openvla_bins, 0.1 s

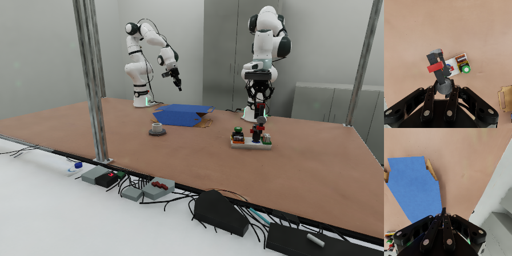R -97 -317 1840, 33 92 20, 28 -30 91, 0. L 347 -121 1148, 3 95 31, -88 -12 46, 41. Camera 487, 0 -95 -32

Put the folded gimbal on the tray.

128 128 128 128 128 128 0 128 128 128 128 128 128 2
